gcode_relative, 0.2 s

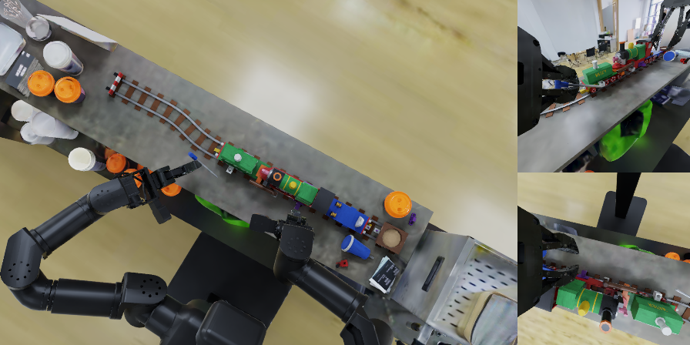R 389 -25 122, 8 -1 -100, 95 32 7, 29. L 389 341 110, 67 -41 -62, -48 40 -78, 6. Camera 389 102 1438, 6 4 -100, 52 -85 0

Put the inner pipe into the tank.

T1 G91 G1 X0.0 Y0.0 Z0.0 A0.0 B0.0 C0.0 S30.0
T2 G91 G1 X5.5 Y-15.8 Z-5.1 A-7.5 B-0.3 C4.1 S0.0
